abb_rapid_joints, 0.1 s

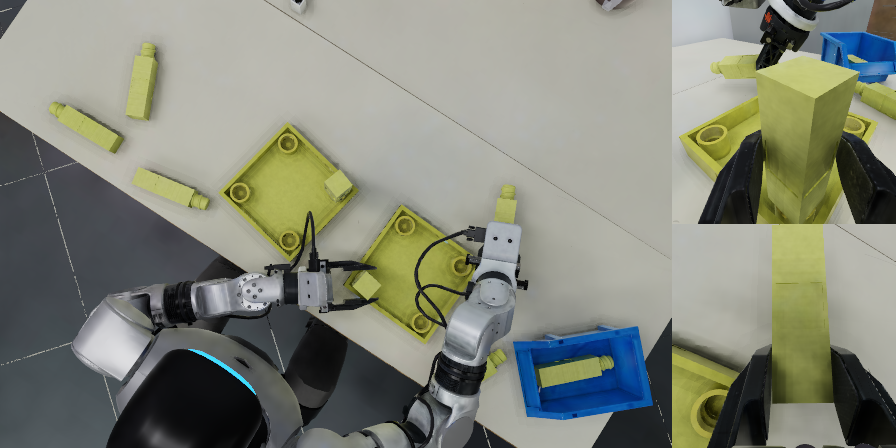R joints -43 -44 15 5 16 73 24, 380 -232 58, 57 4 -82, 39 -89 23, 31. L joints -2 14 -45 -19 -4 11 -5, 221 -91 82, 59 -80 -10, -80 -59 0, 42. Camera 228 -22 1043, 4 3 -100, 55 -83 0
T_ROB_R: MoveAbsJ [-43.2,-43.6,15.2,4.5,16.2,72.9,23.8], vmax, fine, tool0;
T_ROB_R: g_MoveTo 31.1;
T_ROB_L: MoveAbsJ [-2.2,14.3,-44.7,-18.9,-4.3,10.8,-5.2], vmax, fine, tool0;
T_ROB_L: g_MoveTo 41.6;

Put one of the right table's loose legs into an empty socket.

T_ROB_R: MoveAbsJ [-47.0,-49.3,25.5,1.6,14.9,69.7,30.6], vmax, fine, tool0;
T_ROB_R: g_MoveTo 0.0;
T_ROB_L: g_MoveTo 0.0;
